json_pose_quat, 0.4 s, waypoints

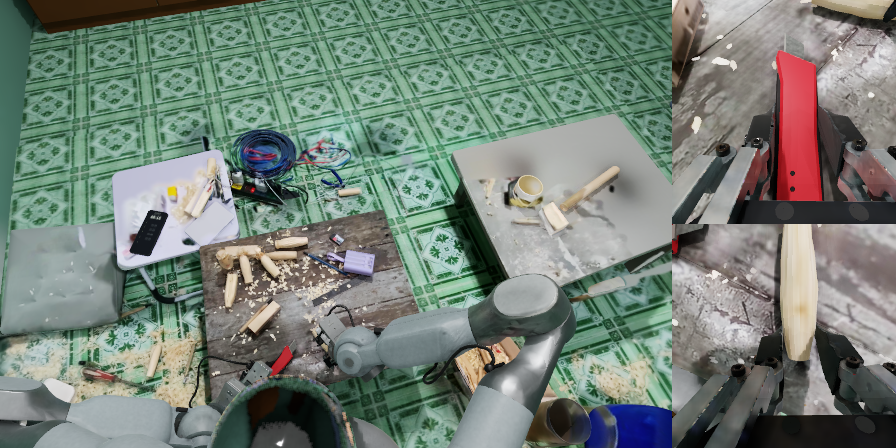R 321 -25 15, 19 18 -97, 70 -71 0, 24. L 271 118 12, 61 -37 -70, -52 -85 0, 31. Camera 72 -37 1183, 48 3 -88, 8 -100 1
{"right": {"position": [0.321, -0.025, 0.015], "rotation": [0.048, -0.917, -0.377, -0.121], "gripper": 0.024}, "left": {"position": [0.271, 0.118, 0.012], "rotation": [0.104, 0.888, -0.251, 0.371], "gripper": 0.031}}

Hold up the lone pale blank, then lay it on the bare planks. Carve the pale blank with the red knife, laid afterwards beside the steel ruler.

{"right": {"position": [0.322, -0.025, 0.018], "rotation": [0.049, -0.916, -0.378, -0.123], "gripper": 0.000}, "left": {"position": [0.273, 0.117, 0.015], "rotation": [0.106, 0.887, -0.251, 0.372], "gripper": 0.000}}
